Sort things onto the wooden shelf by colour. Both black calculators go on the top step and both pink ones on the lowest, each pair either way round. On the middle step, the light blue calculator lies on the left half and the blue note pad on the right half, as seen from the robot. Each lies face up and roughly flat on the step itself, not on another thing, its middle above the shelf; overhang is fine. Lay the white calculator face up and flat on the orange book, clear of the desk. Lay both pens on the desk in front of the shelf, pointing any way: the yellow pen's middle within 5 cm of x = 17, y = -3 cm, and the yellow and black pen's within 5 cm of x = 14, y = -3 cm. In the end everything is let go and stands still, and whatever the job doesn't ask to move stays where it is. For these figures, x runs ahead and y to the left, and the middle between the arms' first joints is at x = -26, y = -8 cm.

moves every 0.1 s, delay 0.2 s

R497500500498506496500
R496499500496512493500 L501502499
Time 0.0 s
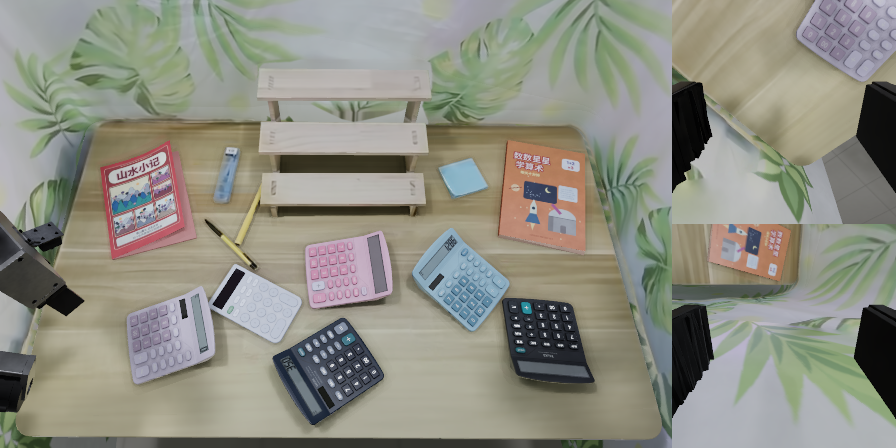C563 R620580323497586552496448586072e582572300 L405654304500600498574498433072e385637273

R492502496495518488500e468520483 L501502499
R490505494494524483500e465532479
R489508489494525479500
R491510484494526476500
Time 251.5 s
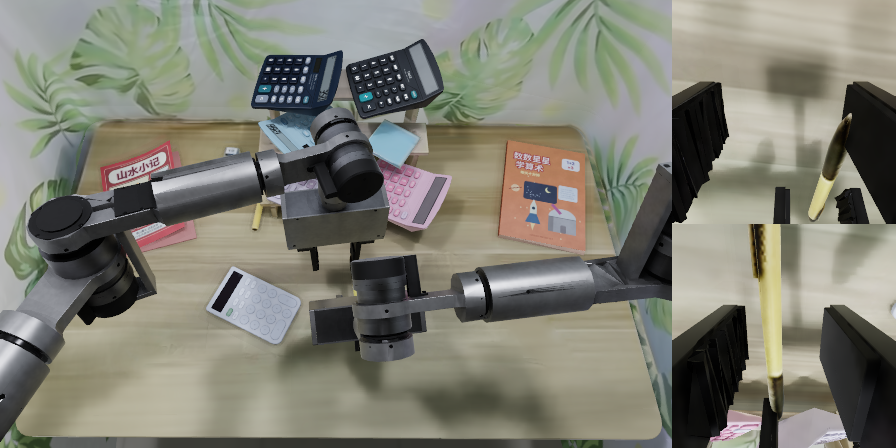C563 R508683307495590543401500488036e580605291 L500681324501600492599500513055e436604299

R500502501
R500502501
R500502500
hold
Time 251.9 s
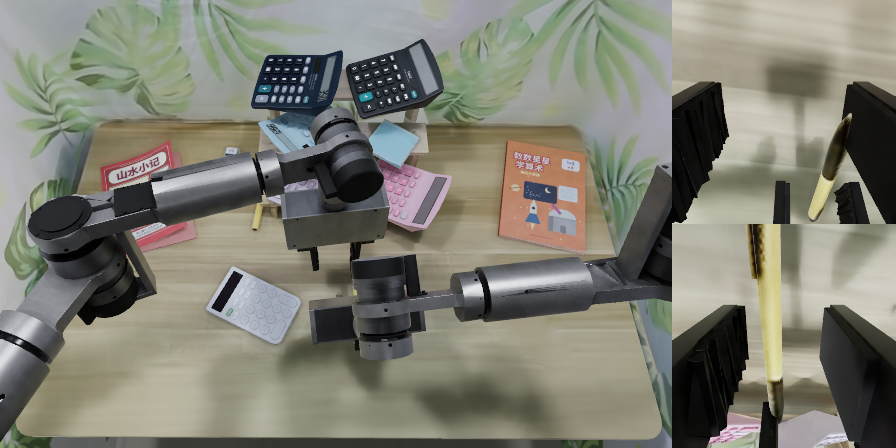C563 R508684308495590543401500488036e580606291 L500681324501600492599500513055e436604299

hold
hold
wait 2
R501500501499500500487
R502500501499500500487
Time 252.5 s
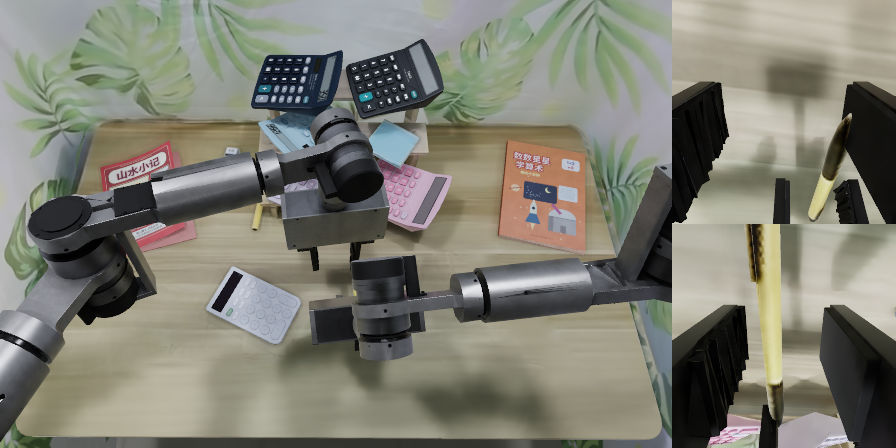C563 R508684308495590543401500488036e580606291 L500681324501600492599500513055e436604299

R502500500
R502500500
R502500500
R502500501500500500476
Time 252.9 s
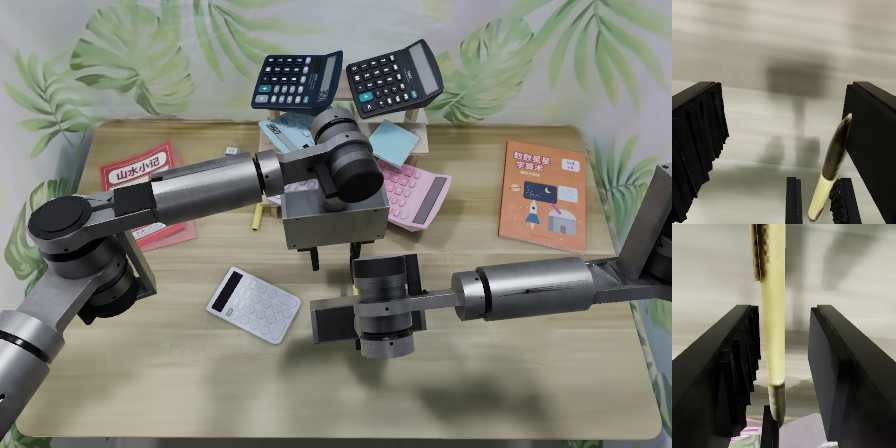C563 R508684308495590543401500488024e581606291 L500681324501600492599500513055e436604299

R501500501500500500476
R500501500500500501492
R500500500500501500492
R500500500500501500492
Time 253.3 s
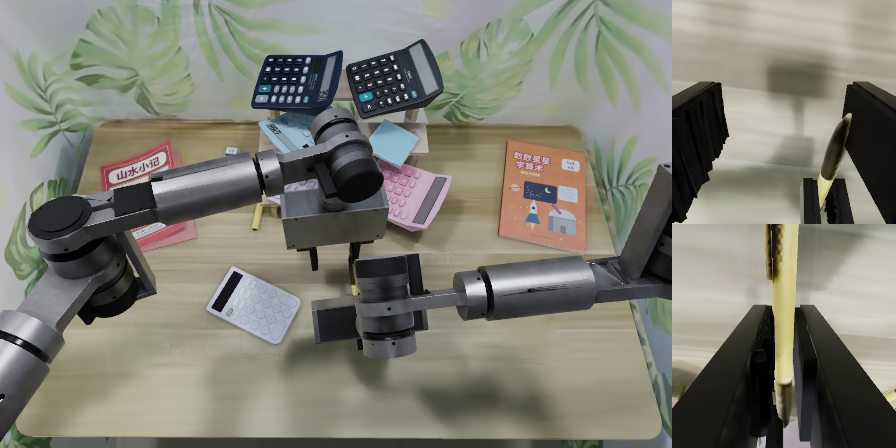C563 R509684308494590543401500487009e581606292 L499681324500600492599501513055e436604299

hold
hold
hold
hold
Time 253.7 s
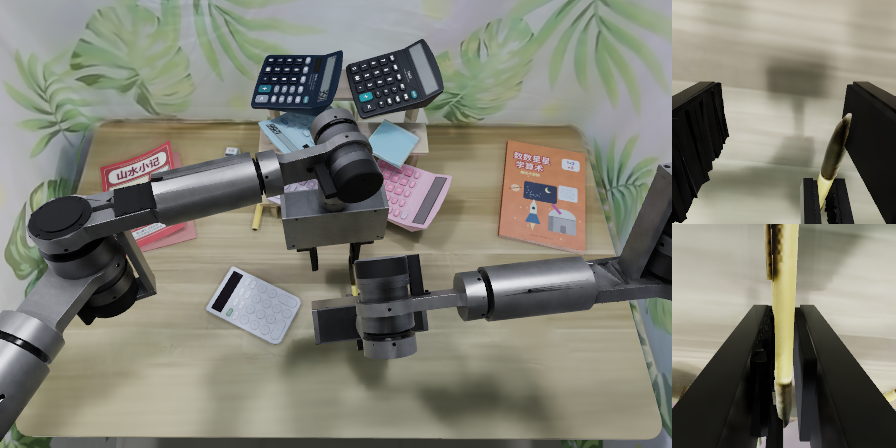C563 R509685308494590543401500488009e581606292 L500681324500600492599501512055e436604299

R500500499
R501501498
R500502498
R500502498501500500492
R501502497
R501502497
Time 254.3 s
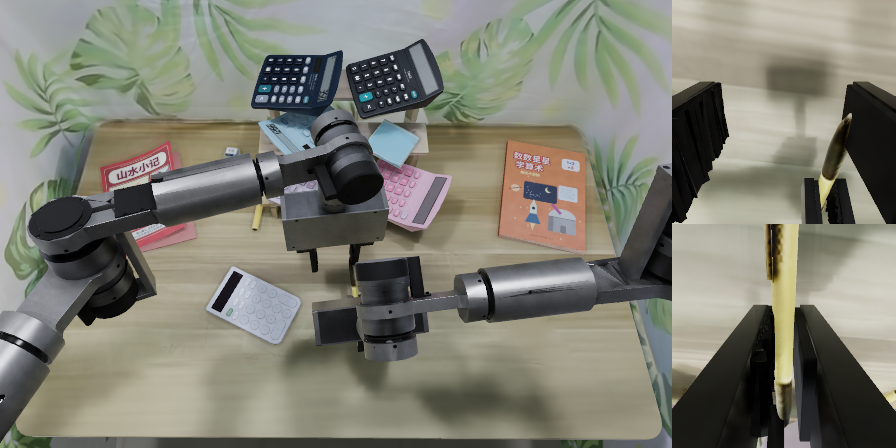C563 R509685308494590543401500488009e581606292 L500681324500600492599501512055e436604299

R500502498501500500492
R500502498
R500502497
R501502498
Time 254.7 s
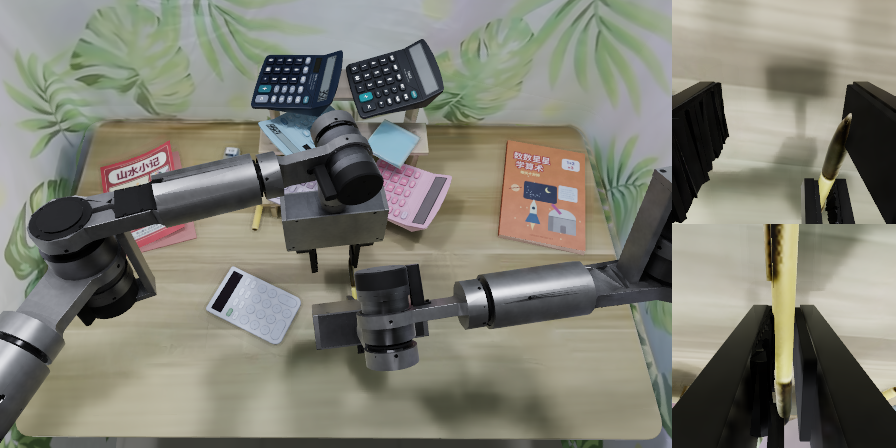C563 R509685307494589545401499488009e581607291 L499682324500600492599501512055e436604299

R501502498501500500492
R500502497
R500502497
R501502497
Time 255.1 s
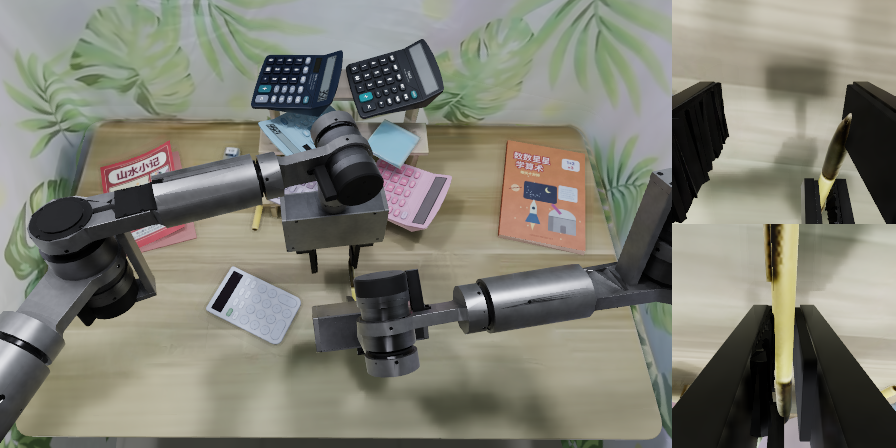C563 R509685307494588547401499488009e581607291 L499682323500600491599501512055e436605299

R501502497
R501502497501500500492
R501502497
R501502496
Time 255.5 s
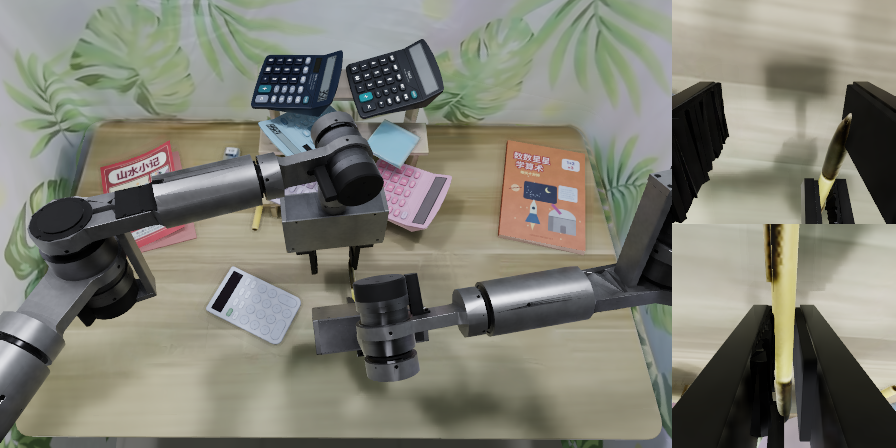C563 R509685307493588548401499488009e581607291 L499682323500600491599501512055e436605299

R501502497
R500502498500500500492
R500502499501500500492
R501501498
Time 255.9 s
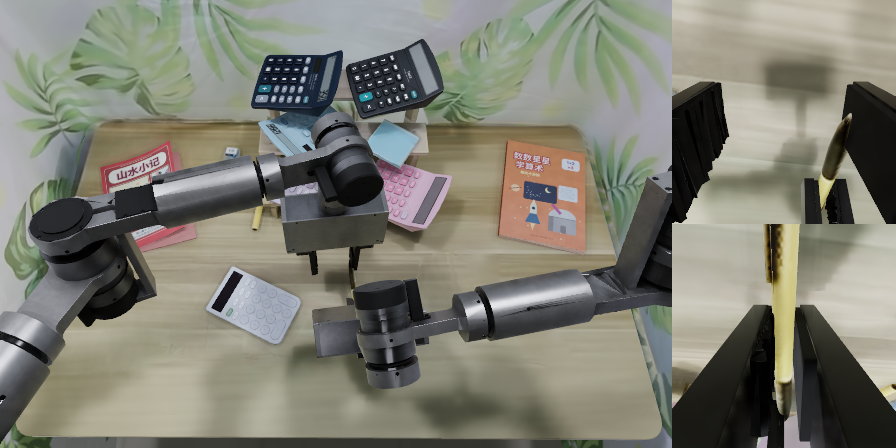C563 R509685307493587549401499488009e580608291 L499682323500600491599501512055e436605299

R501501498501500500492
R501502499
R501502498
R500502498501500500492
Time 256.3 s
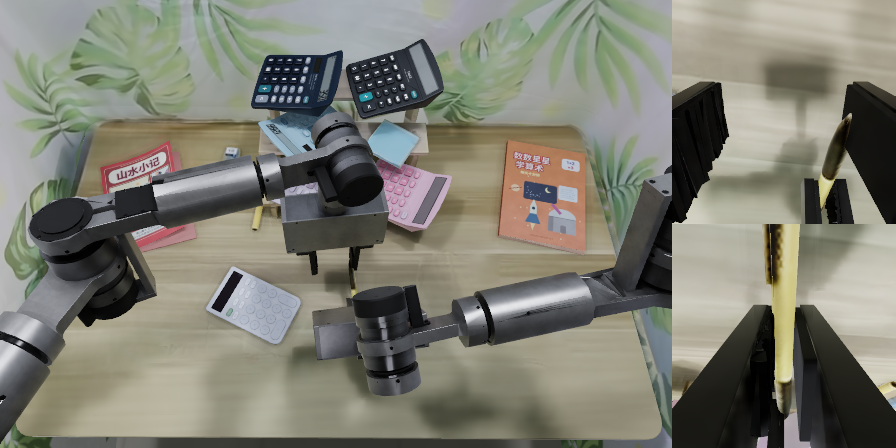C563 R509686307493586550401499488009e580608290 L499682323500600491599501512055e436605299

R500502498
R501502498
R501502498501500500492
R501502498
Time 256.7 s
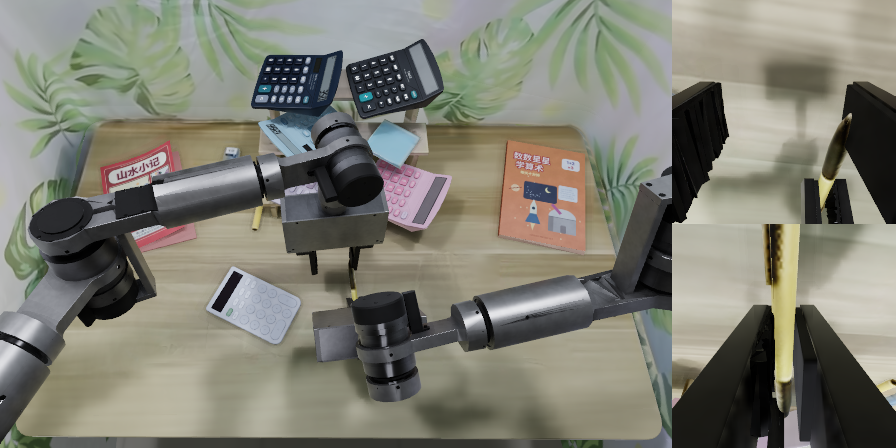C563 R509686307493585552401499488009e580608290 L499682323500600491599501512055e436605299

R501502498
R501501498500500500492e502506498
R501502498e502506498
R501503498
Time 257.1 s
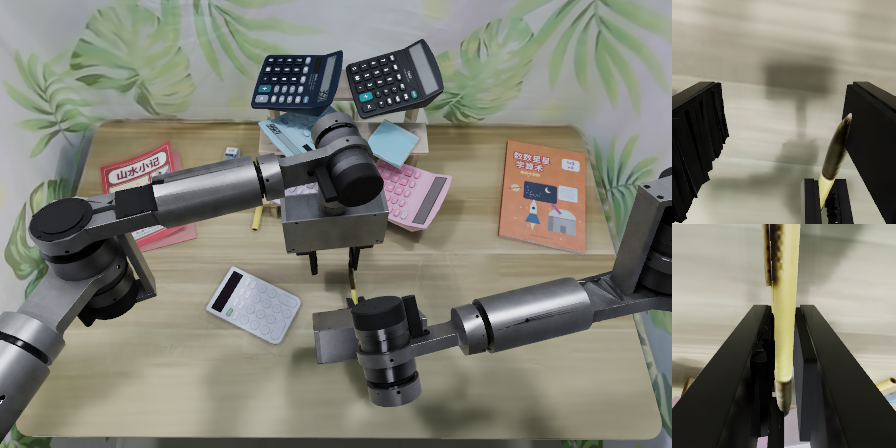C563 R509686307493584553401499488009e580608290 L499682323500600491599501512055e436605299

R501501498
R500502498
R500502499
R501502498
R501502498
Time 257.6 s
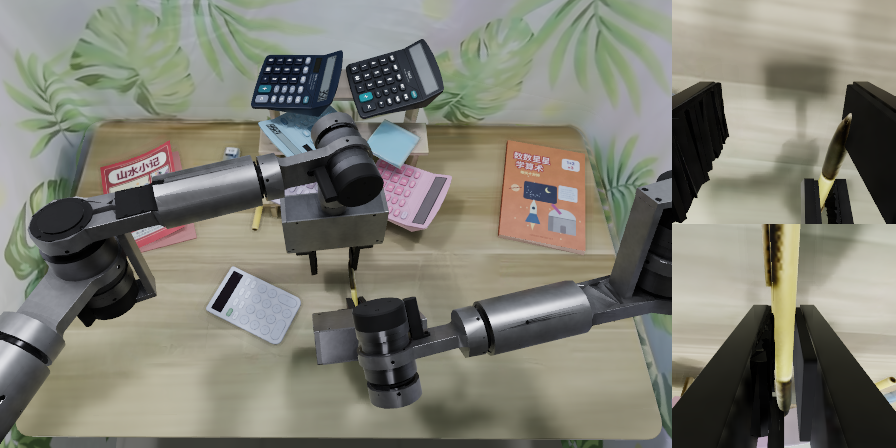C563 R509686307493584553401499488009e580610289 L499682323500600491599501512055e436605299

R501501498
R501501498
R501502499
R501502498
R501502498
R501502498
R501502498
R501502499
R501502498
R501502498
R501502498
R501502498
R501502499
R501502498500500500528
R501502498500500500528
R501501498499499499509
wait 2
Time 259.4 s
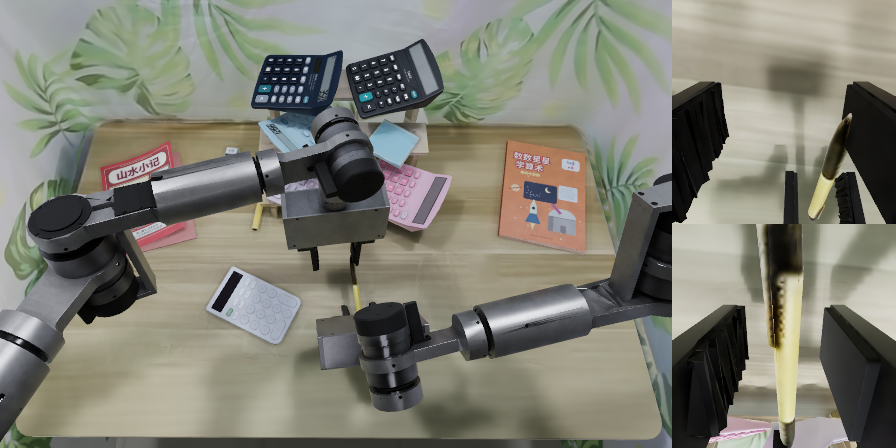C563 R510689305494585552401500488036e580611289 L500681324501600492599500513055e436604299

hold
R500495497
R501490493
R500488493
R500490494
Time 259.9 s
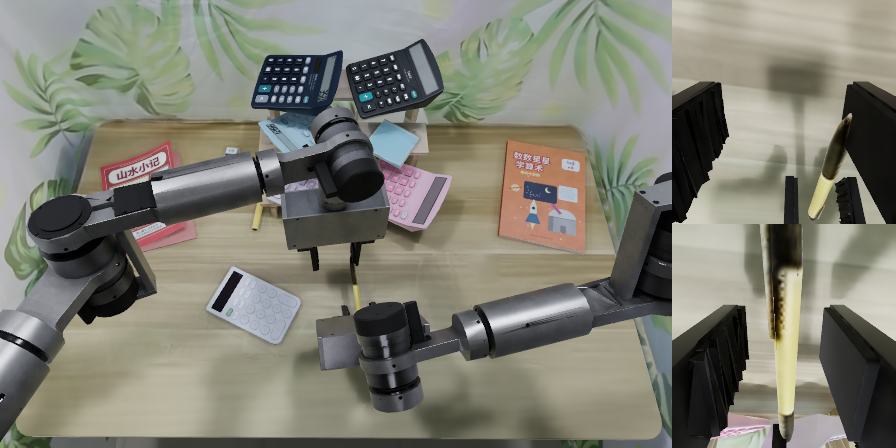C563 R510687304494585552401500488036e580610289 L500681324501600492599500513055e436604299

R502490494
R504489494
R504489494
R504489493499500500500
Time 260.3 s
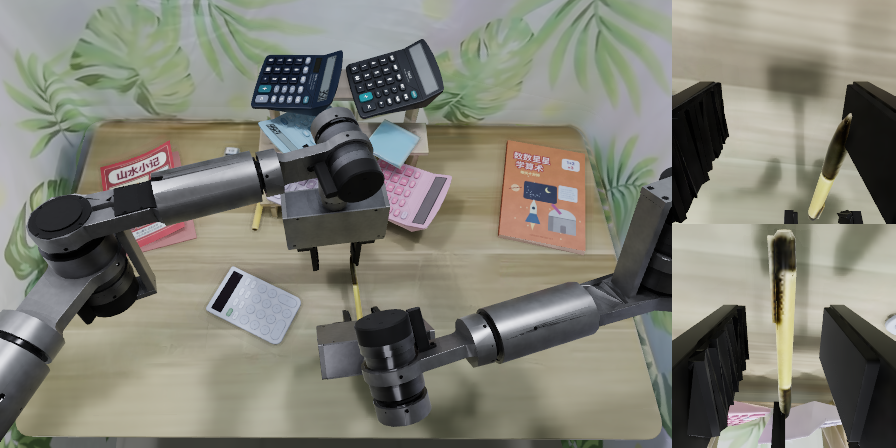C563 R511682301494585552401500487036e580608290 L500681324501600492599500513055e436604299

R504489493498500500500
R507493496 L500501499
R511496498 L499501498
R514497499499499500500 L499502498501501500500
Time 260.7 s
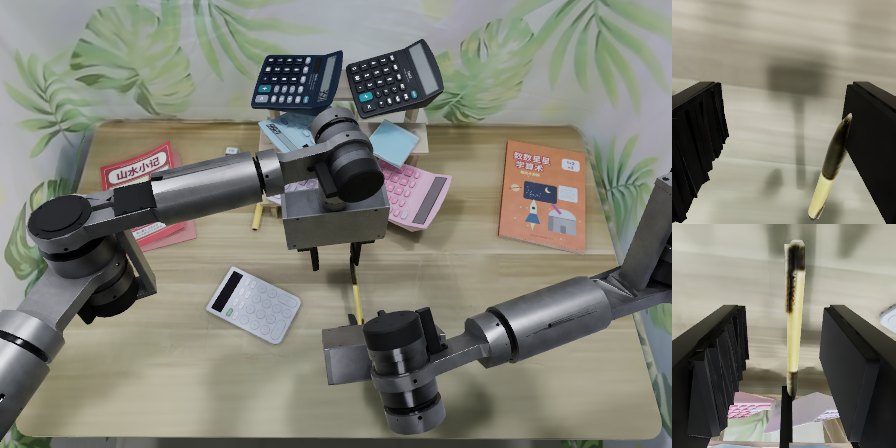C563 R513678298494586550401500488036e581606291 L500681324501600492599500513055e436604299

R514497499 L500502498
R513497499 L500502497501500500500
R513497498499500500500 L500502497502500500500
R511498499 L499502498
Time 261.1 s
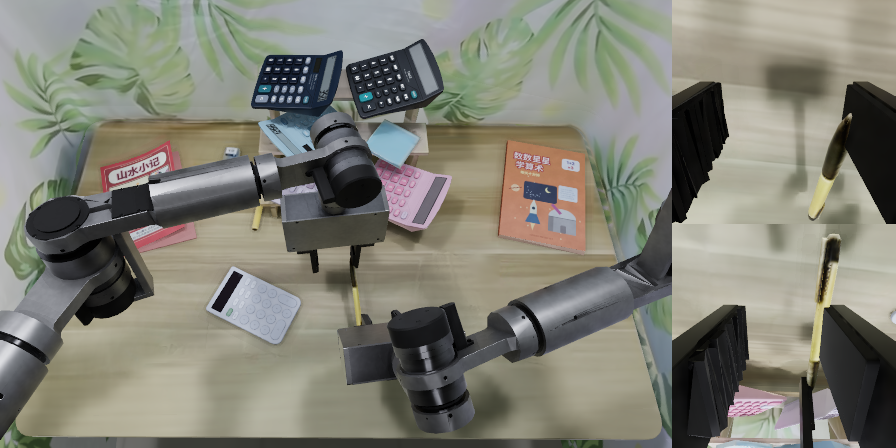C563 R518676298493587549401499487036e585605294 L500681323501600493599500512055e435605299

R510499500499500499500 L499502499501501500500
R513500500 L499502498
R513500501499499500500 L499502498501500500500
R512500500e511493506 L500501498
